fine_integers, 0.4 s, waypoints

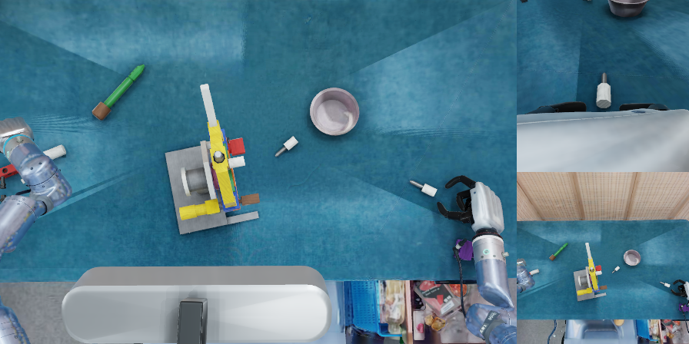R 371 -444 32, 37 73 -58, 89 -45 0, 36, tips -17 92 118, -34 118 143, -35 76 91, -47 74 74, -61 70 60. L 451 480 52, -22 -9 -97, 81 54 -23, 36, tips 10 93 121, 30 119 147, 31 83 91, 43 84 73, 56 79 58. Camera 235 -33 1152, 16 0 -99, 1 -100 0
37133,-44386,3249,-20664,-12715,-10704,3605,-1699,9190,11845,-3376,11762,14322,-3467,7625,9088,-4708,7416,7430,-6055,6952,6006,45132,47968,5228,-14040,-26191,2754,3595,966,9298,12119,3022,11882,14713,3061,8342,9078,4295,8440,7256,5640,7886,5818

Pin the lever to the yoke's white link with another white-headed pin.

38467,-42151,1515,-20679,-12733,-10726,4219,-1700,9189,11846,-3374,11743,14317,-3466,7625,9087,-4708,7417,7430,-6055,6952,6005,45146,47946,5230,-14029,-26189,2753,4173,942,9341,12040,3020,11836,14699,3060,8342,9077,4294,8440,7255,5640,7886,5817
